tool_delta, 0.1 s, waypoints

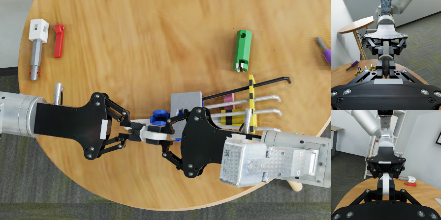R -187 580 160, -97 1 23, 22 -29 93, 8. L -220 583 169, 97 18 -17, -22 28 -93, 9. Camera 715, -28 91 31, 96 29 0

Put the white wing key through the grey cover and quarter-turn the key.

R500499500500502501492 L500500499500500500513
